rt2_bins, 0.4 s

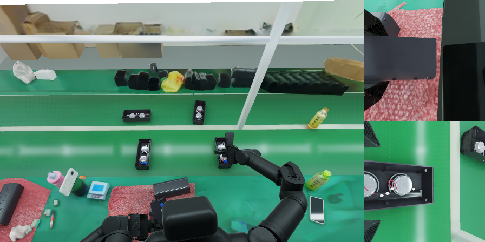R 608 -310 90, 59 -2 -81, -4 -100 0, 108. L 170 115 87, 13 -41 -90, 3 91 -41, 66. Camera -59 16 1244, 63 -4 -77, -7 -100 -1

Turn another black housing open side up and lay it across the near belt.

0 128 128 128 128 128 128 1 129 128 152 127 128 129 198
